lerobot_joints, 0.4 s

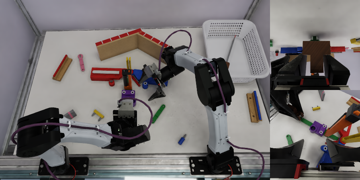R joints 21 125 90 -63 -68 -106, 314 -31 63, -38 84 -38, 88 45 12, 89. L joints -77 92 43 -19 -58 -63, 188 52 45, 87 0 -49, 2 100 3, 41. Camera -177 -14 929, 50 3 -87, 0 -100 -3
{"right_j1.pos": 20.6, "right_j2.pos": 124.9, "right_j3.pos": 89.6, "right_j4.pos": -63.2, "right_j5.pos": -67.8, "right_j6.pos": -106.4, "right_grip.pos": 100, "left_j1.pos": -77.3, "left_j2.pos": 92.2, "left_j3.pos": 42.6, "left_j4.pos": -19.1, "left_j5.pos": -57.9, "left_j6.pos": -63.1, "left_grip.pos": 46}

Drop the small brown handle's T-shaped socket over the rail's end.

{"right_j1.pos": 20.6, "right_j2.pos": 124.9, "right_j3.pos": 89.6, "right_j4.pos": -63.2, "right_j5.pos": -67.8, "right_j6.pos": -106.4, "right_grip.pos": 100, "left_j1.pos": -77.3, "left_j2.pos": 92.0, "left_j3.pos": 41.7, "left_j4.pos": -18.1, "left_j5.pos": -57.0, "left_j6.pos": -62.6, "left_grip.pos": 0}
